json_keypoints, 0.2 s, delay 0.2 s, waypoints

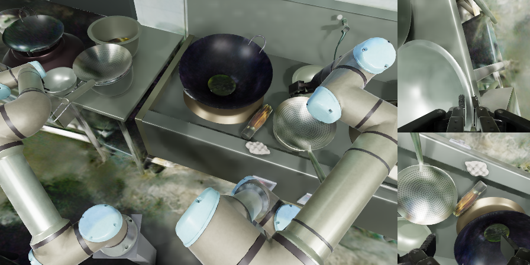R 378 -364 410, 47 2 -88, -1 100 2, 88. L 703 812 76, 39 -27 -88, -70 53 -48, 11. Camera -179 7 988, 56 -1 -83, 0 -100 2
{"right": {"points": [320.8, -365.8, 515.7, 378.0, -417.6, 409.2, 377.2, -310.0, 410.8]}, "left": {"points": [656.5, 844.9, 181.8, 692.1, 820.3, 68.8, 714.1, 803.8, 83.7]}}

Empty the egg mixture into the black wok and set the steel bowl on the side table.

{"left": {"points": [657.5, 843.1, 175.8, 696.7, 815.3, 65.4, 710.8, 804.7, 74.9]}}
